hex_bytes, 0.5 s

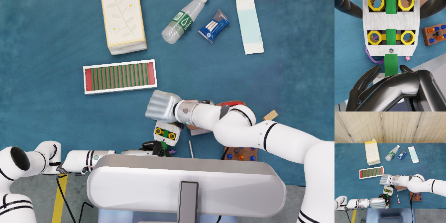R 8 954 148, 13 86 -49, -87 33 36, 73, tips -28 90 127, -40 148 140, -43 79 92, -54 79 74, -68 84 61. L -21 974 73, 42 89 18, 87 -33 -36, 31, tips 31 94 119, 53 122 135, 49 78 87, 63 78 74, 72 83 55. Camera 1117, 0 98 19, 100 0 0

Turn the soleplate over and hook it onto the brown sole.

8038057FC8008008007E28008008008008008008008008008008008008008008008078078757EF804809D4E7EF81B7DF7FD7CD7F1800800800800800800800800800
